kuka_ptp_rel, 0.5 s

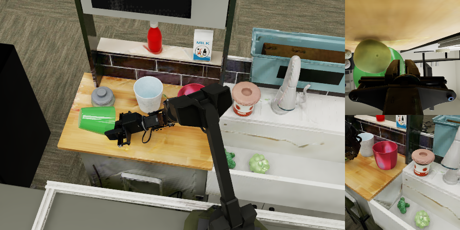R joints 35 33 28 99 61 -145, 217 316 184, -19 91 -36, -98 -19 6, 8. Camera -338 68 1091, 57 9 -82, 16 -99 0

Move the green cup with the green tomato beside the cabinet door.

PTP_REL {A1 -1.04, A2 1.87, A3 -0.21, A4 1.46, A5 4.15, A6 -2.18}
GRIP(0.0)
